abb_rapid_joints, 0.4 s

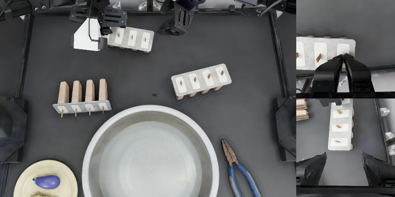R joints -39 12 8 29 41 -47, 271 -29 177, 9 60 -79, 99 -15 -1, 62. L joints 38 16 6 2 65 136, 277 136 109, 6 -1 -100, 13 99 0, 3. Camera -149 3 795, 30 1 -95, 0 -100 -1
T_ROB_R: MoveAbsJ [-38.8,11.9,7.7,28.7,41.0,-47.1], vmax, fine, tool0;
T_ROB_R: g_MoveTo 61.6;
T_ROB_L: MoveAbsJ [38.1,16.2,6.1,2.2,65.0,135.8], vmax, fine, tool0;
T_ROB_L: g_MoveTo 2.8;

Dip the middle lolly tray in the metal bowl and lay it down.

T_ROB_R: MoveAbsJ [-36.5,4.4,8.5,24.8,45.4,-41.0], vmax, fine, tool0;
T_ROB_R: g_MoveTo 62.6;
T_ROB_L: MoveAbsJ [30.6,9.1,18.6,14.6,53.3,122.1], vmax, fine, tool0;
T_ROB_L: g_MoveTo 0.0;
